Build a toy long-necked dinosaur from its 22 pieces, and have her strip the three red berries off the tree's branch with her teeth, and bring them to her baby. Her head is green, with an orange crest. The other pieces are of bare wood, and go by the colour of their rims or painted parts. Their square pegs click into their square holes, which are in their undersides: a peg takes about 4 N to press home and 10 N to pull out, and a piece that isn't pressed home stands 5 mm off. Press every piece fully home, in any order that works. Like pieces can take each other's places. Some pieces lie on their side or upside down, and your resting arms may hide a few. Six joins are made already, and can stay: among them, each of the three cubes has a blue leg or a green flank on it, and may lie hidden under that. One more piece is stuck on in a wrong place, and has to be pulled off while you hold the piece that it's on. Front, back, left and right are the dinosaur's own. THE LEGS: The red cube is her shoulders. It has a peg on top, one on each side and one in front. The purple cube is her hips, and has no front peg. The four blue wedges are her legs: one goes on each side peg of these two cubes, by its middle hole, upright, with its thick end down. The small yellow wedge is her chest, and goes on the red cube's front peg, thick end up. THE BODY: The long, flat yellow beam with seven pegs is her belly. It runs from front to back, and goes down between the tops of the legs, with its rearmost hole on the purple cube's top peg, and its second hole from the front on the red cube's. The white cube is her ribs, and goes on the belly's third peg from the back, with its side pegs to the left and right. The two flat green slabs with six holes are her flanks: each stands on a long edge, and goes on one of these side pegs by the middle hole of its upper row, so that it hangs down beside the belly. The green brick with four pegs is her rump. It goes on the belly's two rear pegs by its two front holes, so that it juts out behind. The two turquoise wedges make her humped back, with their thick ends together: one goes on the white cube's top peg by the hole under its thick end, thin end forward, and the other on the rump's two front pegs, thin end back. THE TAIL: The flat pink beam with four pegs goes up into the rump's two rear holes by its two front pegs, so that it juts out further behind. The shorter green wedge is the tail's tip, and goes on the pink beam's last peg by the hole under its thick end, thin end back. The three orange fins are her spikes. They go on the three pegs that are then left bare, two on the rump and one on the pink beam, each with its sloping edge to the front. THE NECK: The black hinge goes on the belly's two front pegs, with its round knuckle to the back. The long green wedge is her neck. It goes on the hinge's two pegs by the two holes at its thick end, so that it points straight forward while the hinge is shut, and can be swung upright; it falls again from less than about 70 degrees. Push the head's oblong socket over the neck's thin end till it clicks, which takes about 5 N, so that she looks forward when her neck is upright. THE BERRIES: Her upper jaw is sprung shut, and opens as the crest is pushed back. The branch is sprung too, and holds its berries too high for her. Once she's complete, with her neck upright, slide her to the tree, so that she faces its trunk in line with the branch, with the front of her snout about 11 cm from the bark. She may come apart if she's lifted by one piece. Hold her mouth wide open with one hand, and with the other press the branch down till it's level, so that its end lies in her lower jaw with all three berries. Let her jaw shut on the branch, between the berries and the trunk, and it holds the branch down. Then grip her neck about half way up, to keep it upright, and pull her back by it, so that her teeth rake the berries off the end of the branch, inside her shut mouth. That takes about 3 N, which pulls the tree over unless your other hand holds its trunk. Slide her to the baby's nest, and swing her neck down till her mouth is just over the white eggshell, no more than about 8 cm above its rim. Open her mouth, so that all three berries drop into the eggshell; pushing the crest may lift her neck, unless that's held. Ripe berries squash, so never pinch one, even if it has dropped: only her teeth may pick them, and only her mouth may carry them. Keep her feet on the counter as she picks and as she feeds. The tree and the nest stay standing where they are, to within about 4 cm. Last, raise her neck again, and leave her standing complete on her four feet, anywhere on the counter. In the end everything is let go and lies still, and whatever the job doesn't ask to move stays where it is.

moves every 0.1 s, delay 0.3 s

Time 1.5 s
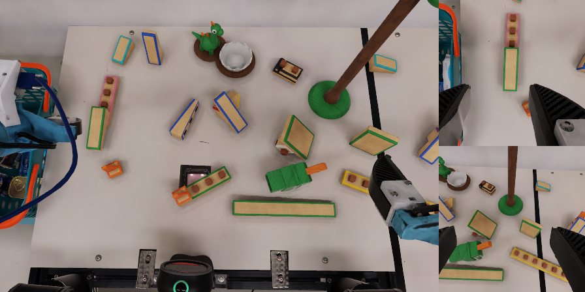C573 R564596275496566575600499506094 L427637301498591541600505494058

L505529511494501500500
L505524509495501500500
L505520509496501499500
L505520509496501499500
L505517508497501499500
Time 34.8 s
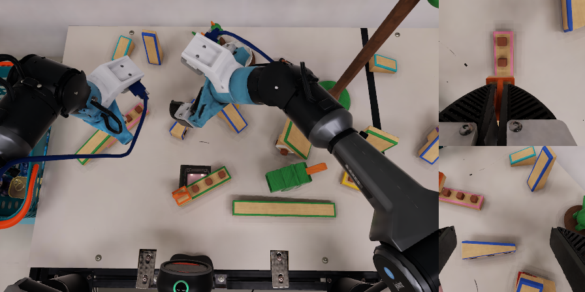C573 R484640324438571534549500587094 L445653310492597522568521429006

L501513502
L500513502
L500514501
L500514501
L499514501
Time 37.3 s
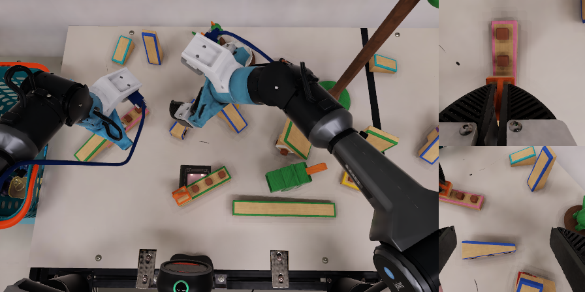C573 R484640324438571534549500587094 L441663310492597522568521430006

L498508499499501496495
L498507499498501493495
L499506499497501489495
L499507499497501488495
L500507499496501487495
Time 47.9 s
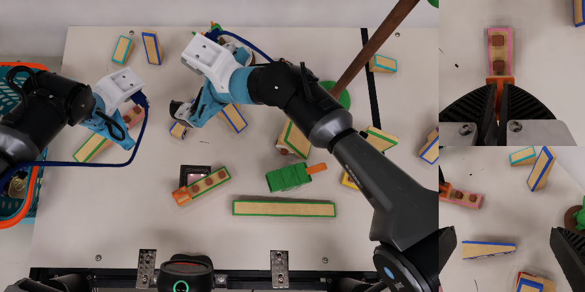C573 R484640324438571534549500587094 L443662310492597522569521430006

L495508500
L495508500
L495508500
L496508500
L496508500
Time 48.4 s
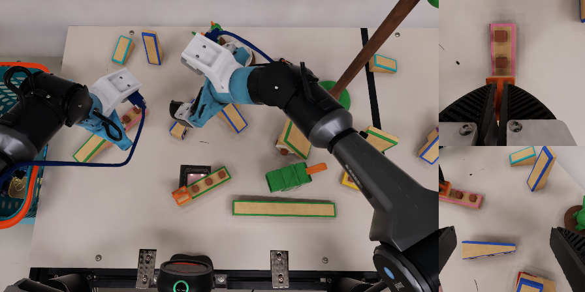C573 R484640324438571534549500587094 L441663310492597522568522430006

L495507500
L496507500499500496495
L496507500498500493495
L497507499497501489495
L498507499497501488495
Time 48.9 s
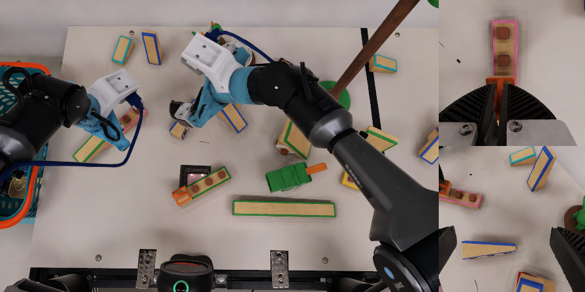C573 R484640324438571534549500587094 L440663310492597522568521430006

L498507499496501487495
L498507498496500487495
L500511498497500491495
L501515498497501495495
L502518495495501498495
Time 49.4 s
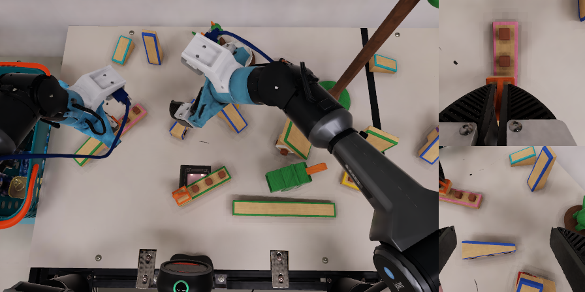C573 R484640324438571534549500587094 L439664310508598520571509430006

L501521493494500499495
L500523491493500500495
L500526489492500500495
L500528488492500500495
L500529487491500500495
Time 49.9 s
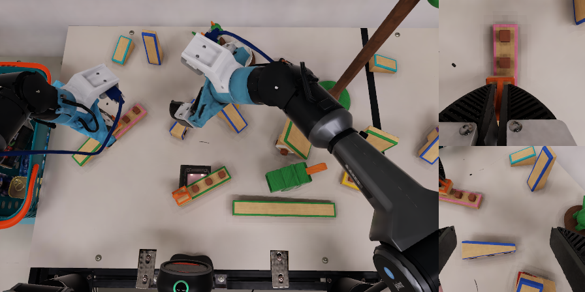C573 R484640324438571534549500587094 L439664311512597519570506429006

L500529487491500500495
L500529487491500500495
L500529487491500500495
L500529487491500500495
L500529487491500500495
L500529487491500500495
L500521492494500500495
L501512497497500499495
L501509498
L501506498498500499495
L501507498
L501507497
L501507498
L501507497
L501507497
L501507497
L501507497
L500507498
L500507498
L500506498
L500506498
L500507498
L500507498
L500506498
L500506497
L500493499
L500479500500500500495
L505474500501500506495
L510474498503499512495
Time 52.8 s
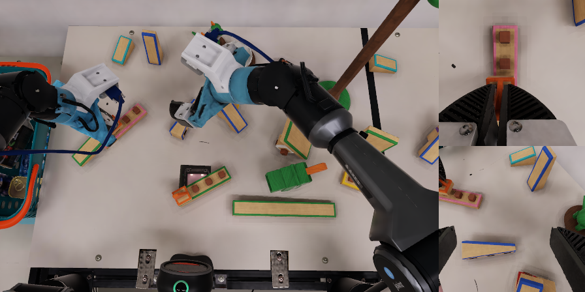C573 R484640324438571534549500587094 L439664311512597519570505429006

L513475497503499516495
L513476497504499518495
L507482499503498512495
L501488500502498507495
L498493501501498502495
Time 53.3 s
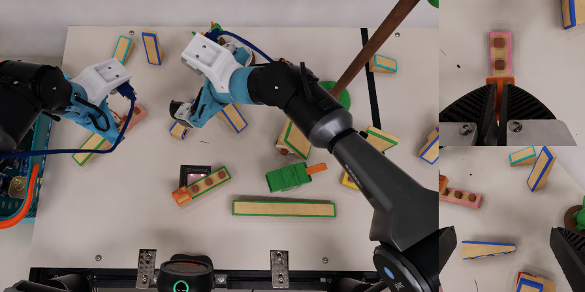C573 R484640324438571534549500587094 L444655309498598520568516428006

L497495501
L498496502
L498496502
L498496502
L498496502
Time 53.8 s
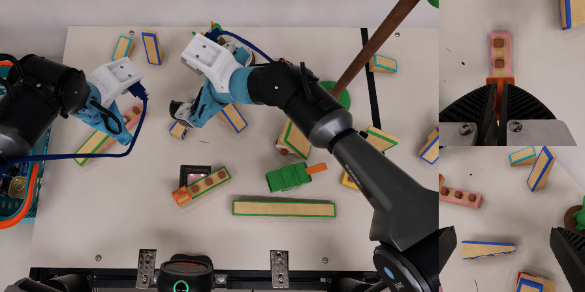C573 R484640324438571534549500587094 L445653309493598520568520429006

L498496502
L498497501
L499497501
L499498501
L499498500
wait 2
L499500500
L498502500
L498504500
L498506500
L499507500
L499507501
L500508502
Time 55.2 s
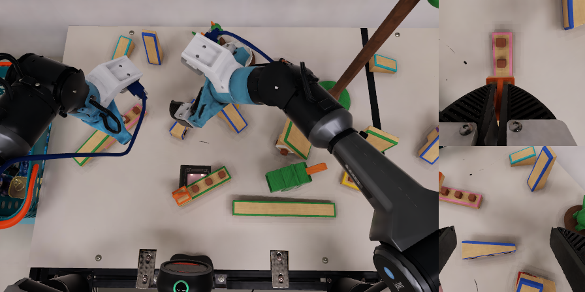C573 R484640324438571534549500587094 L444653309492598520568520430006

L500508502
L500508502
L500509502
L500510502
L499511502
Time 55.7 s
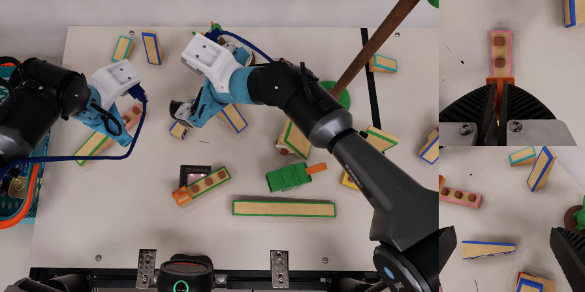C573 R484640324438571534549500587094 L444655309492598521568520430006

L499511502
L499511502
L499512502
L499513501
L499513501
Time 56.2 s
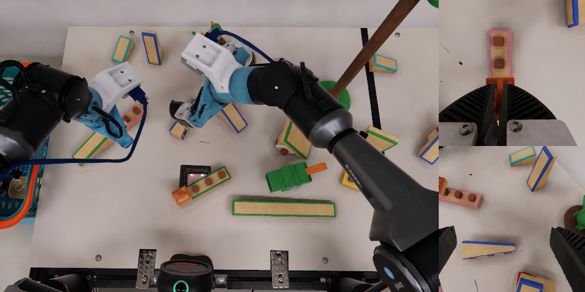C573 R484640324438571534549500587094 L444657309492597521568521430006

L499513502
L499513502
L499512502
L498511501
L497511501
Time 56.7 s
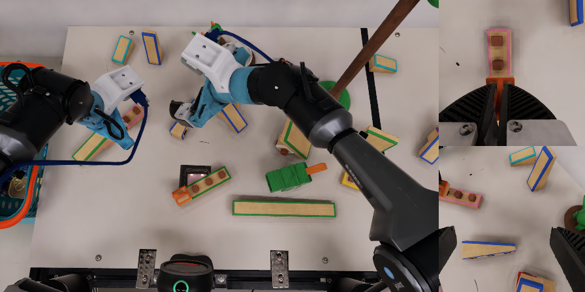C573 R484640324438571534549500587094 L444660309492597521568521430006

L496510501
L496508501
L496507501
L497507501
L497507501
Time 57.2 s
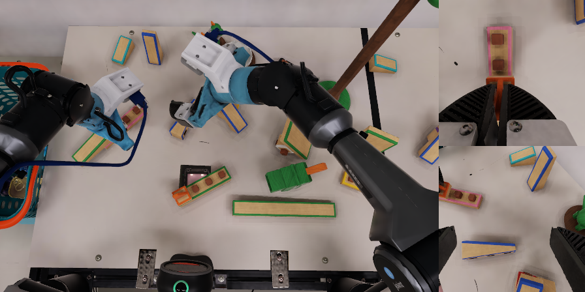C573 R484640324438571534549500587094 L442662309492597521569521431006

L497507501
L497507500
L497507500
L497507500
L497506501
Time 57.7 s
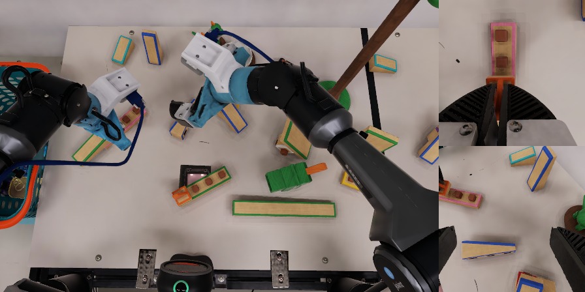C573 R484640324438571534549500587094 L441663309492597521569521431006

L497506500
L497506500
L498506499500501496495
L498506499499501493495
L499506499498501489495
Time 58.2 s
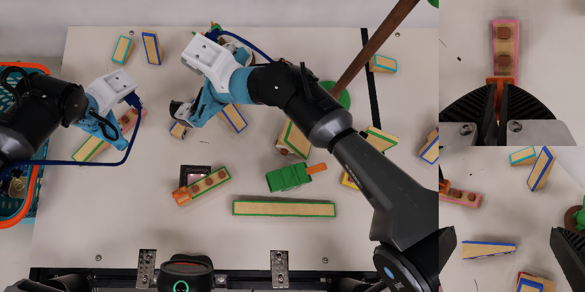C573 R484640324438571534549500587094 L439663309492597522569521430006

L499506499497501488495
L499507499497501487495
L500507499497501487495
L502511498497501491495
L503514498497501495495
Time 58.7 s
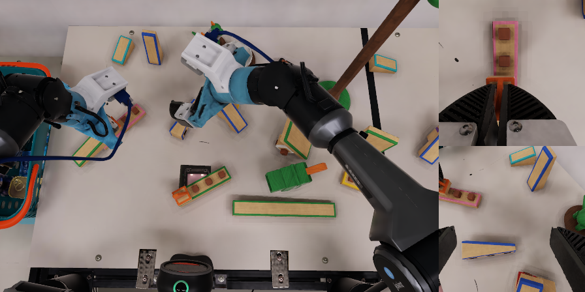C573 R484640324438571534549500587094 L438664310504598520571511430006

L503517495496501498495
L502520493495501499495
L502523491494501500495
L502526489492501500495
L502527487492500500495
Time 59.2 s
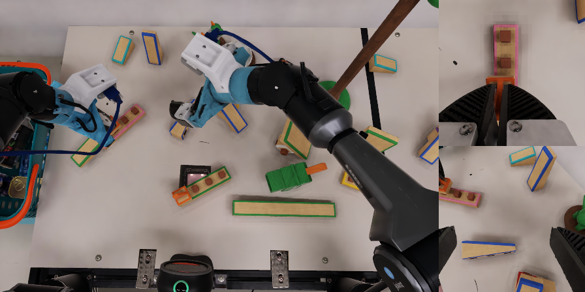C573 R484640324438571534549500587094 L438664310512597519571505430006

L502529486491500500495
L502529487491501500495
L502528487492501500495
L502528487492501500495
L502528487491500500495
L502528487491500500495
L502528487492501500495
L502520492495501500495
L502512497497501500495
L502509497498500500495
L502506498
L502506498
L502507497
L502507497
L502507497
L503507497
L502507497
L502506498
L502507498
L502507497
L502506497
L502507497
L502507497
L502506497
L502506497
L502506497
L501493499499500500495
L500479500500500500495
L505473500502500506495
L511472498503500511495
L515474497504500515495
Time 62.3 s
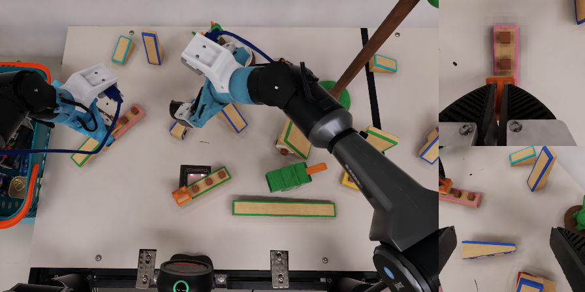C573 R484640324438571534549500587094 L439662310511598518571505430006

L516475498504499516495
L509481499503499511495
L503487500503499506495
L499494501
L499495501
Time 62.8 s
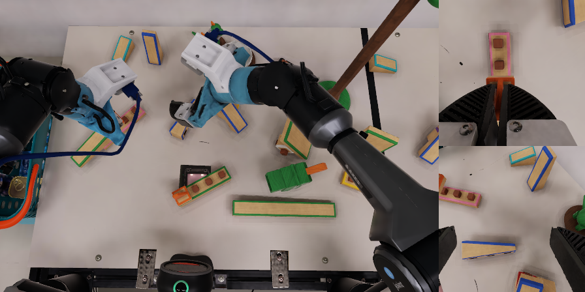C573 R484640324438571534549500587094 L444654309494598520568519429006

L499495501
L500495501
L500496501
L500496501
L500495501
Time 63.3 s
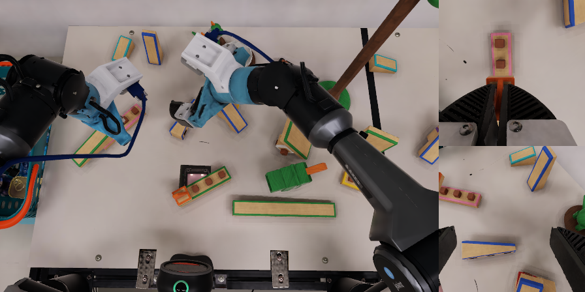C573 R484640324438571534549500587094 L444653309492597521568521429006

L500495501
L500495501
L500496501
L500496501
L500496501
L500496501
L500496501
L500496500
L500497500
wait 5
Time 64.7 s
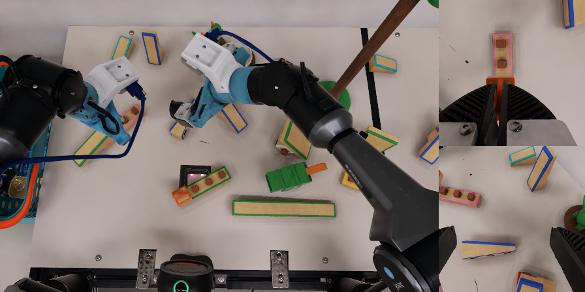C573 R484640324438571534549500587094 L444652309492597522568522430006

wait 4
L499501500
L497501500500499499495
L497503500
L498505500
L498508500
L499509500
L500509502
L500508502
L500508502
L500509502
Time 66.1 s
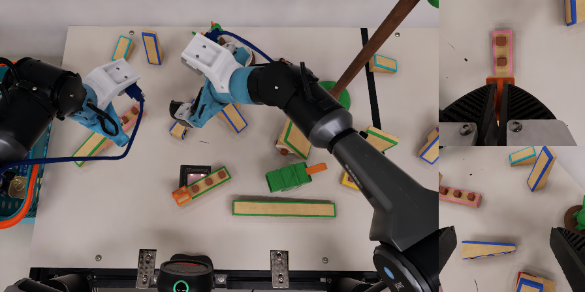C573 R484640324438571534549500587094 L443654309492597521568521430006

L500510502
L500510502
L499511502
L499512502
L499513502
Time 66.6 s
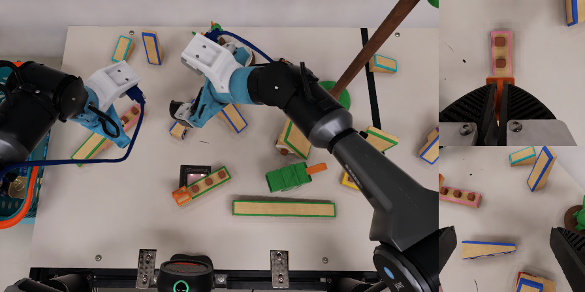C573 R484640324438571534549500587094 L443655309492597522568522430006

L499513502
L498514502
L498514502
L498514501
L498514501
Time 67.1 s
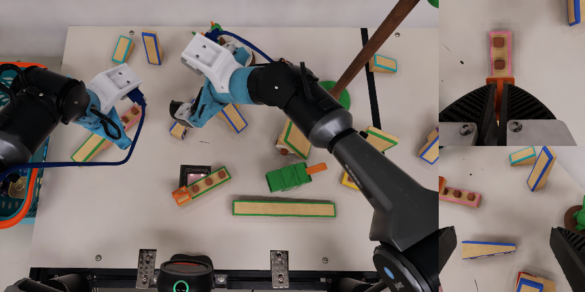C573 R484640324438571534549500587094 L443658309492597523568522430006

L498514502
L498514502
L498512502
L497511501
L496510501
